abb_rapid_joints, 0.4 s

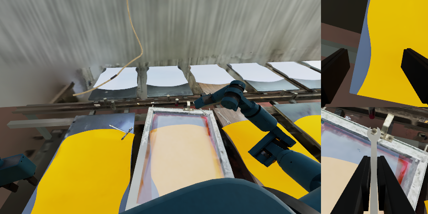R joints 141 -60 52 106 31 -97 -139, 572 -453 183, 62 1 -79, 1 -100 0, 7. L joints -121 -86 108 -113 -19 140 -30, 452 414 106, 0 0 -100, 2 -100 0, 58. Torso joints 188. Base. Head -20 40. Camera 54 -19 698, 72 -26 -64, -34 -94 0
T_ROB_R: MoveAbsJ [140.7,-60.5,51.9,106.5,31.5,-96.6,-139.3], vmax, fine, tool0;
T_ROB_R: g_MoveTo 6.7;
T_ROB_L: MoveAbsJ [-120.5,-86.3,108.4,-113.2,-19.3,139.8,-30.2], vmax, fine, tool0;
T_ROB_L: g_MoveTo 57.8;
Set_torso [187.7];
Set_base [0.0,0.0,0.0];
Set_head [-19.9,39.8];

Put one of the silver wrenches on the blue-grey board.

T_ROB_R: MoveAbsJ [143.2,-69.0,43.0,97.4,33.7,-88.2,-141.1], vmax, fine, tool0;
T_ROB_R: g_MoveTo 0.0;
T_ROB_L: g_MoveTo 58.2;
Set_base [0.0,0.0,-0.3];
